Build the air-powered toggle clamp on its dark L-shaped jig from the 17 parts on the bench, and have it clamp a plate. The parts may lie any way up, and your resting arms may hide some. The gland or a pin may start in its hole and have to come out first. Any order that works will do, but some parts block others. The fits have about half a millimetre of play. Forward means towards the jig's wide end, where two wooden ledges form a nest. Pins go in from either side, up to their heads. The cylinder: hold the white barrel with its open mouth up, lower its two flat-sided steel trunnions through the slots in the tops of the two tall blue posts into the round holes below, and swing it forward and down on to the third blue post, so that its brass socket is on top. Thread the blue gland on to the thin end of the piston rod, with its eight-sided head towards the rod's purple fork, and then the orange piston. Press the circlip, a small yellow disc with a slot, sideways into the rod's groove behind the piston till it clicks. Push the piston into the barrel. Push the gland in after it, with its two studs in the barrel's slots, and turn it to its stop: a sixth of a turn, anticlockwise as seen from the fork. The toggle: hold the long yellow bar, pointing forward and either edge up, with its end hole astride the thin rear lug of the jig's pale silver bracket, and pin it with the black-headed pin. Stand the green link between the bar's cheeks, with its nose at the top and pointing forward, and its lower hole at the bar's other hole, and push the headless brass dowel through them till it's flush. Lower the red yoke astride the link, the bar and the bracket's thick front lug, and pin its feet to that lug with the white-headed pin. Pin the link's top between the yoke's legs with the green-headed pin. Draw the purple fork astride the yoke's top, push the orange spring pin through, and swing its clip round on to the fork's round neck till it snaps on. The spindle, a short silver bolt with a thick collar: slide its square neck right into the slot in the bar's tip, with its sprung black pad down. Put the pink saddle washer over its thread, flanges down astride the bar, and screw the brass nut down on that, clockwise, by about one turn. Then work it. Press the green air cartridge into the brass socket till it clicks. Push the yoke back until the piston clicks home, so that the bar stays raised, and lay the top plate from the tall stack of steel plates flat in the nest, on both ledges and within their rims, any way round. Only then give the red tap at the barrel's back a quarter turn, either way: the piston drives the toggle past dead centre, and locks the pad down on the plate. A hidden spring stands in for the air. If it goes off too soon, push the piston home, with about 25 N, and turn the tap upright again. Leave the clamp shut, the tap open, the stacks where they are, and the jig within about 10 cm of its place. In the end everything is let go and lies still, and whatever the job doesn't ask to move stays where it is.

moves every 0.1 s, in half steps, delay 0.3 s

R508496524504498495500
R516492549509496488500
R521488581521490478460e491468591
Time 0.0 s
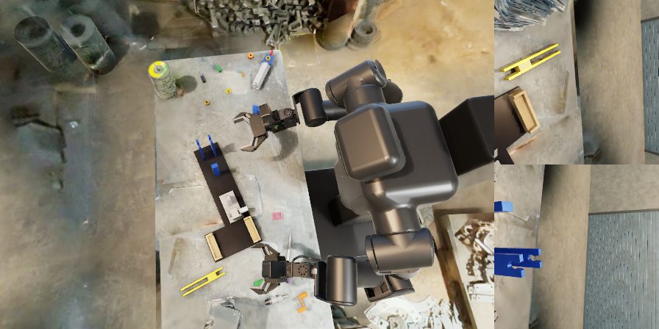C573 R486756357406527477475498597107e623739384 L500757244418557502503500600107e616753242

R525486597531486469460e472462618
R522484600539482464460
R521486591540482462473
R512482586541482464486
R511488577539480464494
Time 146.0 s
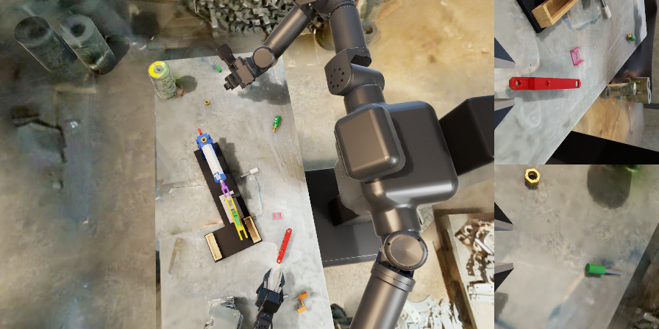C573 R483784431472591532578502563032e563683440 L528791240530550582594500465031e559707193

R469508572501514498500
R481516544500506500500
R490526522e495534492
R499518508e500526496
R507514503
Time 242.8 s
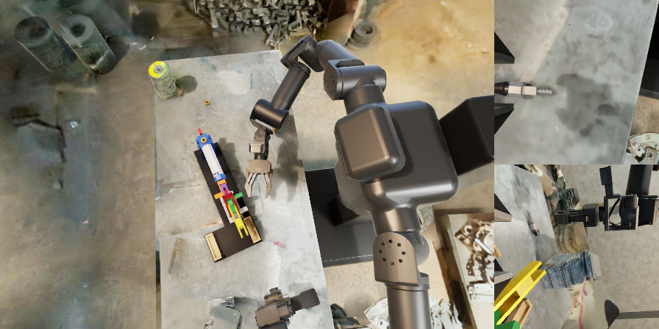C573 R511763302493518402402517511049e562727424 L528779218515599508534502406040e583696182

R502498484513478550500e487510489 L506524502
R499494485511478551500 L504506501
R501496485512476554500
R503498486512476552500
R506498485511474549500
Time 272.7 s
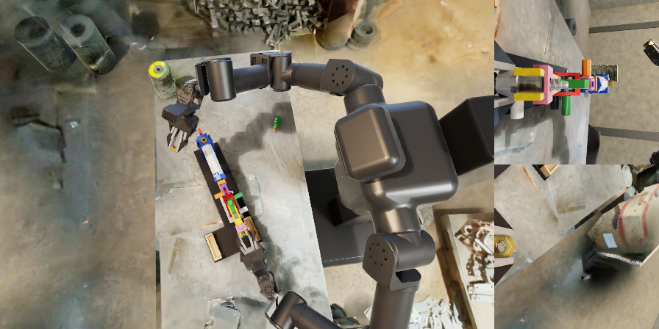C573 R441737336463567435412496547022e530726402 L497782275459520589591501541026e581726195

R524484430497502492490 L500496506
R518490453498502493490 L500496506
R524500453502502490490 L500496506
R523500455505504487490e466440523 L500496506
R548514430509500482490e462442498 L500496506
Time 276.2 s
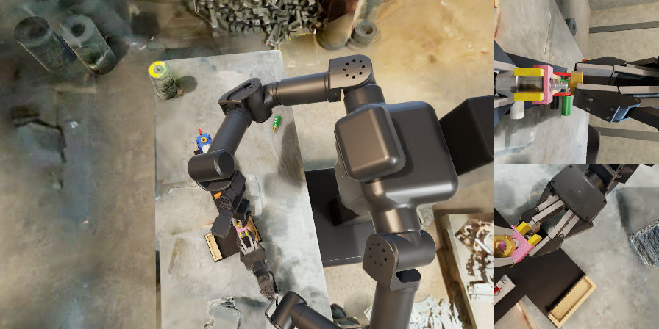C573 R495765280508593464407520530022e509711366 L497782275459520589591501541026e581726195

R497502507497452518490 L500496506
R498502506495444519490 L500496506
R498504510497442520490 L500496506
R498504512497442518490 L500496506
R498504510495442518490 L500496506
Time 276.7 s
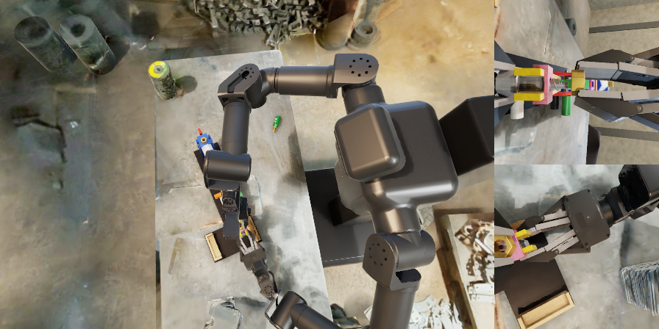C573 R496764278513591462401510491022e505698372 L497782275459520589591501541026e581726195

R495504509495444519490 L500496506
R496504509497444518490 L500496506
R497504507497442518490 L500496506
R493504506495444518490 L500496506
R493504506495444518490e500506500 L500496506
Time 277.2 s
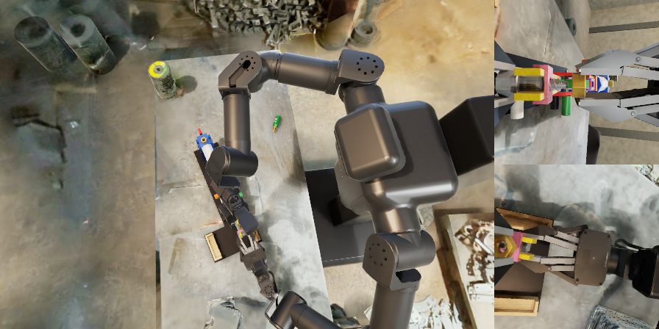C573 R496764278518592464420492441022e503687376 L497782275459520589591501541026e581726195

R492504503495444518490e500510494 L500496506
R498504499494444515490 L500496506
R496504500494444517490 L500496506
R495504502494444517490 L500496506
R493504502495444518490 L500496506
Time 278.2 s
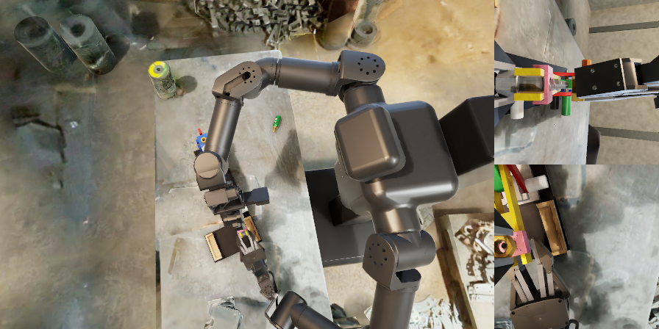C573 R496764279522594473515470406022e503686369 L497782275459520589591501541026e581726195

R496498494493444519490 L500496506
R496494494491444518490 L500496506
R498494493492444516490 L500496506
R500494494492446516490 L500496506
R503496493492446514490 L500496506
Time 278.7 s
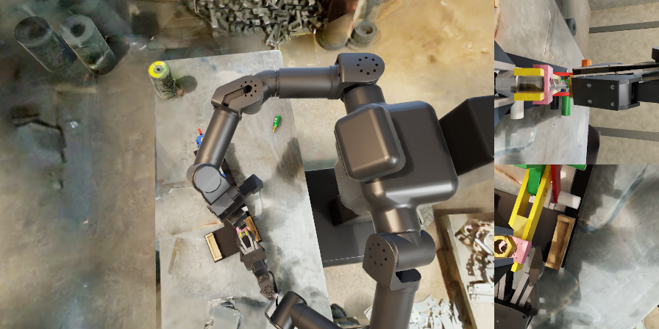C573 R496765279518596479570472434022e503687357 L497782275459520589591501541026e581726195

R507494492492446514490 L500496506
R510494491492444516490 L500496506
R508496495494440517490e496454509 L500496506
R503498499493440519490e497442514 L500496506
R495500509496442522490 L500496506
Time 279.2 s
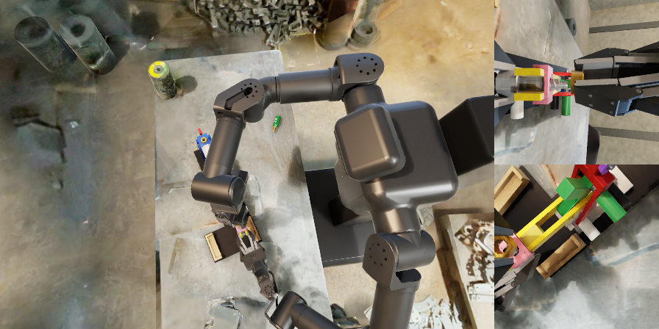C573 R495764279515597481595481474022e504687352 L497782275459520589591501541026e581726195

R496500509495446518490 L500496506
R500500506495448518490 L500496506
R497502507496456516490 L500496506
R500502506498464512490 L500496506
R496500505499476508490e498498516 L500496506
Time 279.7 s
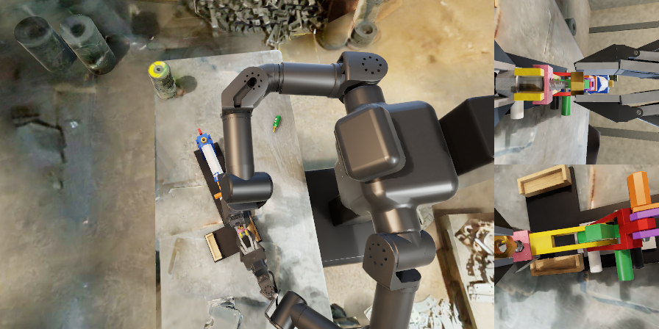C573 R496764277510598480595497532022e503676357 L497782275459520589591501541026e581726195

R497500503498482506490e499506515 L500496506
R502502501497490501490 L500496506
L500496506
L500496506
L500496506
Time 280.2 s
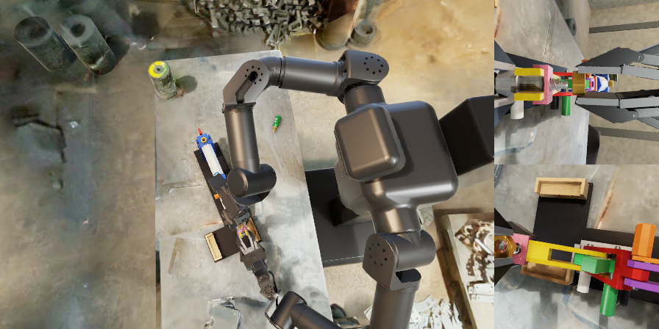C573 R496764278507598480583505555022e503673360 L497782275459520589591501541026e581726195

L500496506
L500496506
L500496506
L500496506
L500496506
L500496506
L500496506
L500496506
L500496506
R501506498502500501490 L500496506
R501512496 L500496506
R504518495 L500496506
R504520495 L500496506
R502514494 L500496506
R501506496e499516497 L500496506
Re500514500 L500496506
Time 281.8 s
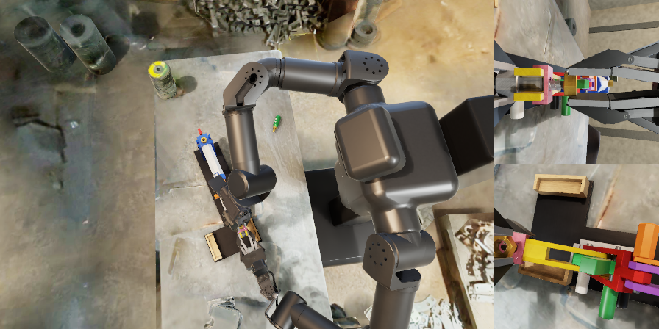C573 R496765278507598480583506556022e503674359 L497782275459520589591501541026e581726195

L500496506
L502496507
L502496507
L500496506
L500496506
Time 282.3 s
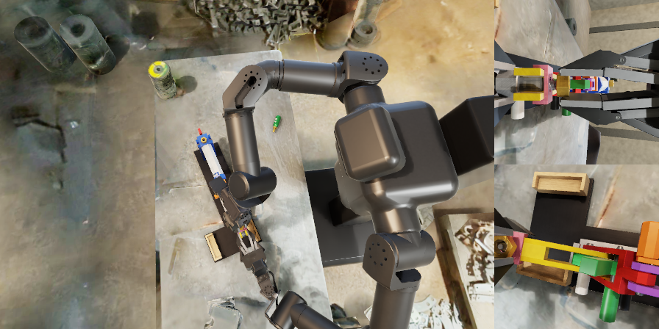C573 R497767277507598481583505556022e503676359 L497783275459520589591501542026e581726195

L500496506
L500496506
L500496506
L500496506
L500496506
R500500500503512499490 L500496506
R500500500504524495490 L500496506
R499500497506538489490 L500496506
R499502497506548485490 L500496506
R499502497506554483490 L500496506
R499502497507558481490 L500496506
R499502497507558481490 L500496506
R499504497506558483490 L500496506
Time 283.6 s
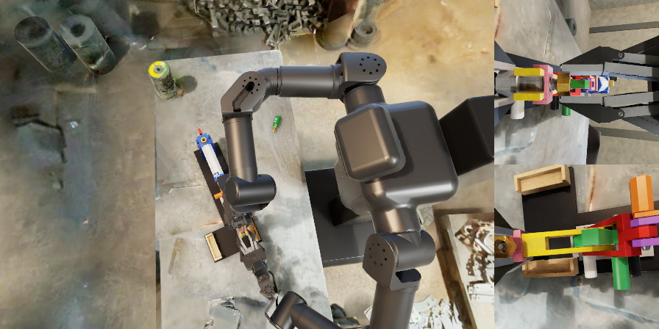C573 R496767277509598482596496527022e504682355 L497782275459520589591501541026e581726195

R499504497506552483490 L500496506
R500504496504548484490e505516487 L502496507
R499502497503546486490e499496497 L502496507
R496500500505544487490 L500496506
R496502499506546485490 L500496504
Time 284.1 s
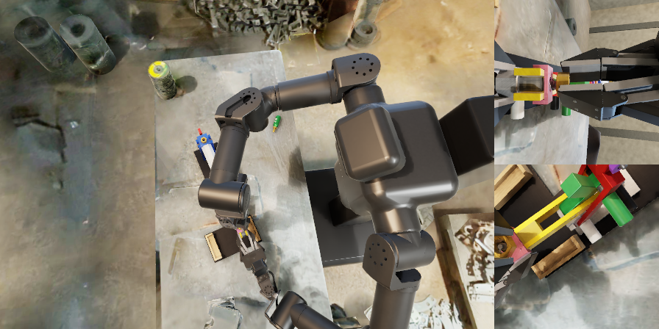C573 R496767277515597483596482478022e506695350 L497783275459520589591501541026e581726195

R496504499506550485490 L500496504
R497504501506554483490e494496534 L500498504
R497504501506558483490e492498544 L502498505
R499502502508556484490 L502498505
R499504502508556484490 L502498505
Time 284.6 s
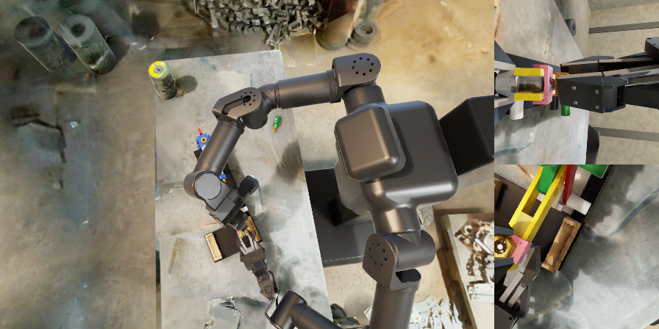C573 R496767277520596480574472438022e505696353 L496782275459520589591501542026e581726195

R499504502508558484490 L502498505
R502504501506558483490 L504498506
R501502503506558483490 L504498506
R501502503506558483490 L502498505
R501502503506556483490e513532539 L502498505
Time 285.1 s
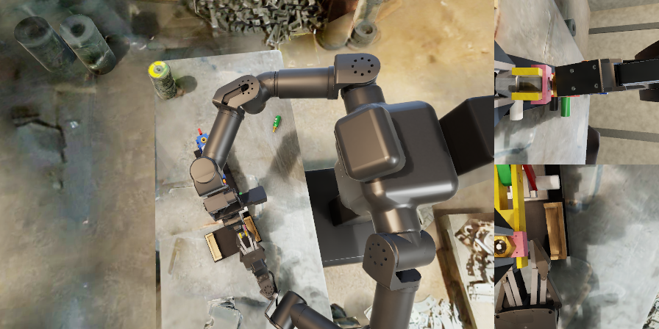C573 R495768277522595476532470410022e504698364 L496782275459519589591501542026e581726195

R501502503508556484490e513534533 L502498505
R502502501506558483490 L502498505
R501500503506558483490 L502498505
R501500503506558483490 L502498505
R499502502506558483490 L502498505
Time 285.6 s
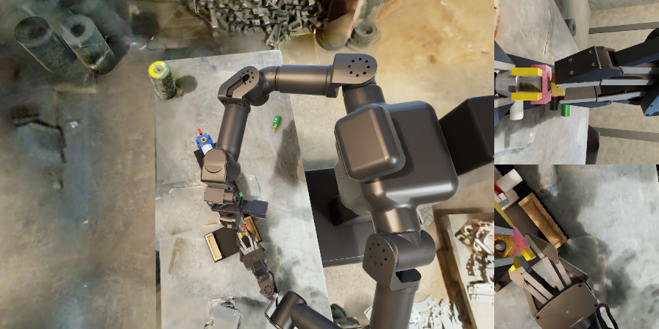C573 R496768277522593470471477407022e507704375 L496782275459519589591501542026e581726195

R499502502506558483490 L502498505
R499502502506558483490 L502498505
R499500502508558484490 L500498504
R499500502508558484490 L500498504
R500502500508558484490 L500498504
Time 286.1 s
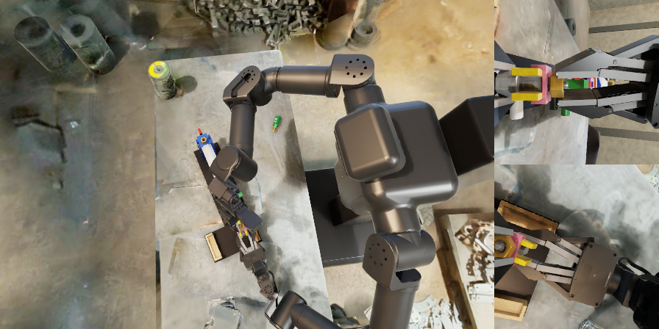C573 R496768278519591464425490435022e509710378 L496782275459519589591501541026e581726195

R500502500506558483490 L500498504
R500502500506550485490 L500498504
R500502500505542487490 L500498504
R500502500504530491490 L500498504
R498502499502520494490 L500498504
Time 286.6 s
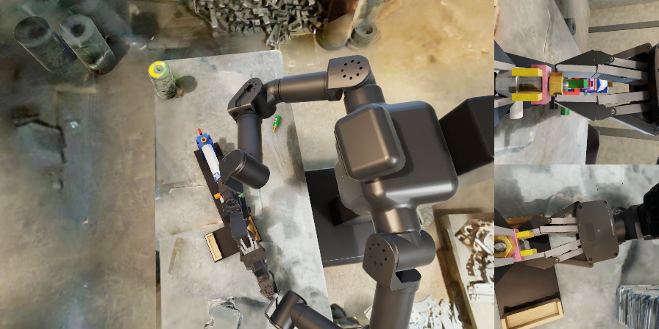C573 R496769278513592462402506481022e512717371 L497782275459519589591501541026e581726195

R498500499502520494490 L500498504
R496496500502522494490 L499494504
R496496500505526493490e484470496 L499494504
R496496500505528491490 L499494504
R496498500504528491490 L499496504
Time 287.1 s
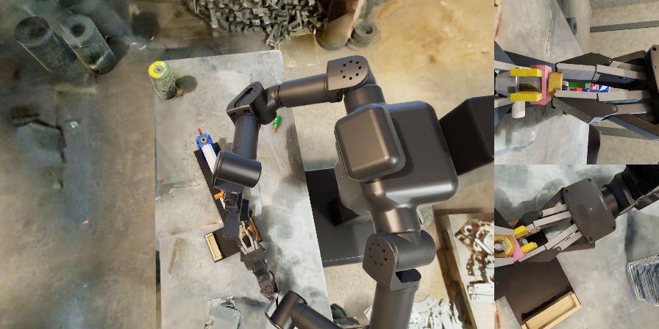C573 R497769278511592462401513503022e512718368 L497783275459520589591501541026e581726195

R496500500504530491490 L499496504
R497502501504534489490
R498502499504536489490
R498504499506546485490e495488526
R500504500508554484490e492486538
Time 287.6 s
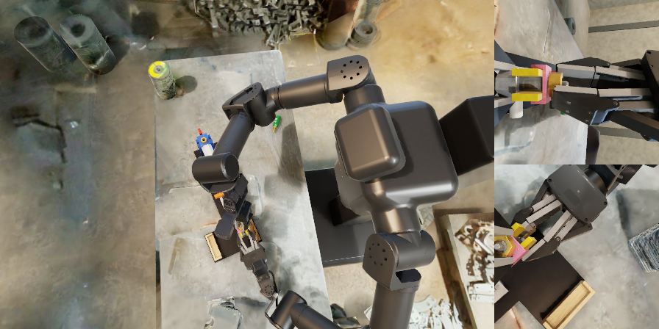C573 R497769278508592462407520531022e512716366 L497782275459519589591501541026e581726195

R499502502510554485490 L500498504
R502504501508556484490 L502498505
R502504501508558484490 L502500505
R504502501508556484490 L502500505
R502502501506556483490e509510521 L502498505
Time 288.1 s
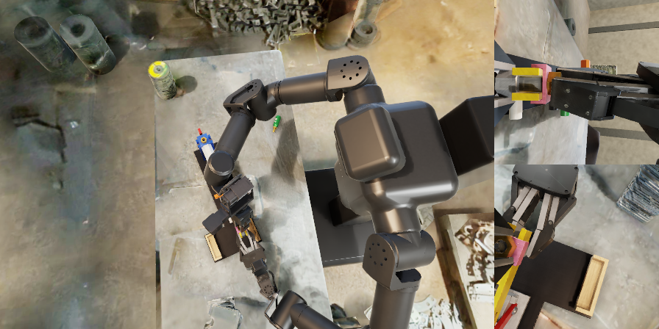C573 R497769278504594465435529570022e513718371 L496782275459519589591501542026e580726195

R503502499506558483490e504502519 L502498505
R502500501508556484490 L502498505
R504500500506556483490 L502498505
R504500500506556483490 L502498505
R504500500507556481490e503506486 L502498505
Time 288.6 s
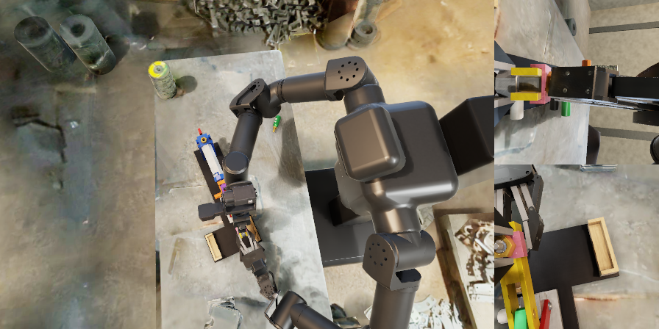C573 R497769277501596471486529595023e516724375 L496782275459520589591501542026e580726195

R503500499507556481490e489488483 L502498505
R503500499510554485490 L502498505
R503500499510556485490 L502498505
R503500497508556484490 L502498505
R503500497508550484490 L502498505
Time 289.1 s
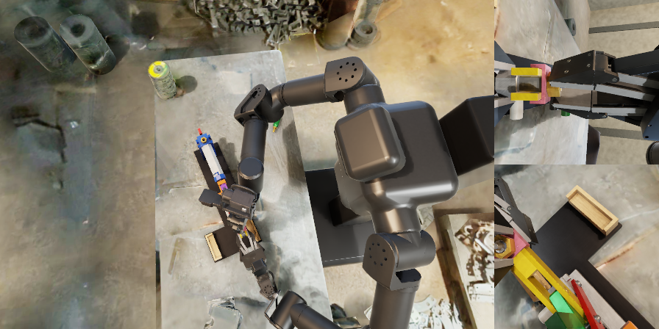C573 R497769277502597475536523590025e519727373 L496782275459520589591501542026e580726195

R503500497508546486490e482474463 L502498505
R503500497507540488490 L502498505
R503500497505534491490 L502498505
R503500497503524493490 L502498505
R503500497502516494490e489478485 L500498504
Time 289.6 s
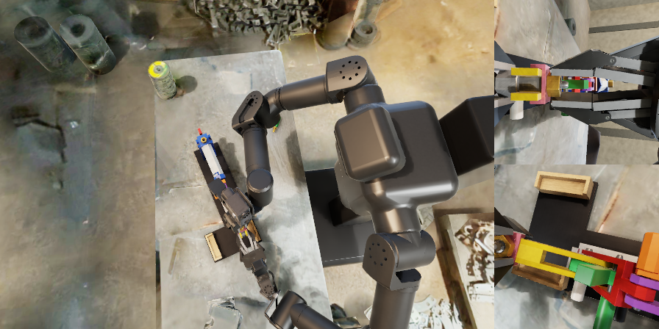C573 R496769277506598480581507559024e515722364 L496782275459520589591501541026e580726195

R503500499501508496490e488478491 L500498504
L502496505
L502496505
L500498504
L500498504
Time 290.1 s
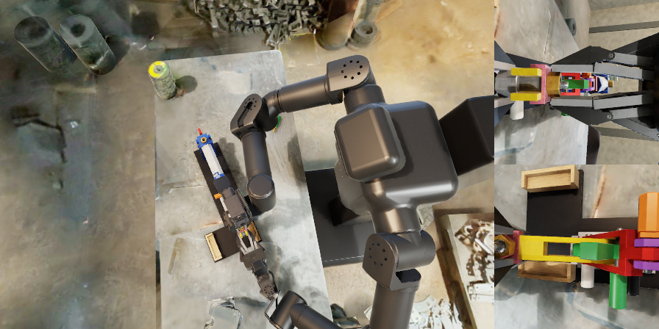C573 R497769277508598481590502544024e513719360 L496782275459520589591501541026e580726195

L500498504
L500498504
L500498504
L500498504
L500498504
L500498504
L500498504
L500498504
R501500498500500500514 L500498504502500501514
R501500498500500500511 L500498504502500501513
R501500498500500500509 L501498503501500498510
L501502496
L500502494
L498504493
L498504493
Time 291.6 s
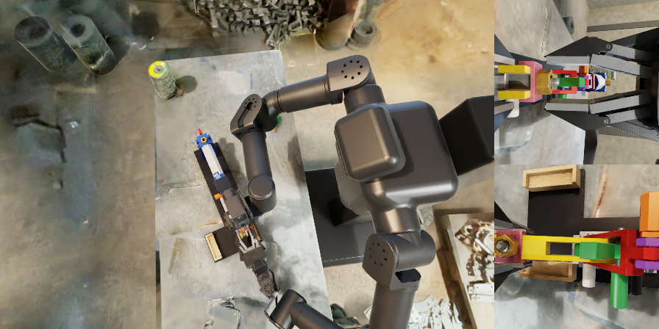C573 R497769277508598481590501544034e513718360 L497781276460518590591501541036e580726195

R497496503 L507500475
R496492505 L517496455
R497494503 L522494442
Re486476503 L524492443
Re486474503 L518494453
R490496503 L514498463
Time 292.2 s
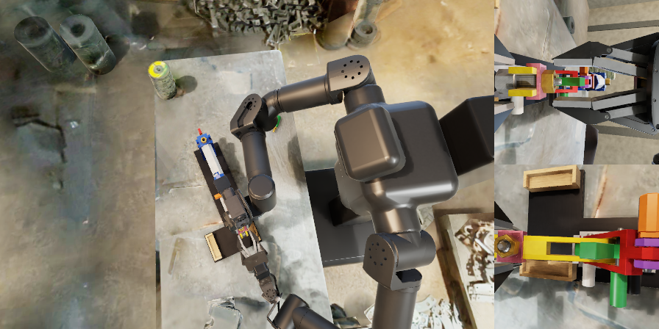C573 R497768277508598481590501544034e513718360 L499780271460519590591501541036e582724193

R497500503 L506500479
L501504487
L498502493
L498502493
L498502493
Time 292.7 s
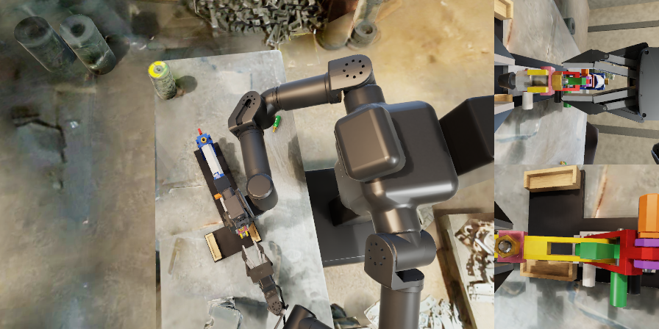C573 R497768277508598481590501544034e511715360 L503779264460519590591501541036e585720190

L498502493
L498502493
L500504494
L501504496
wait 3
R497478507
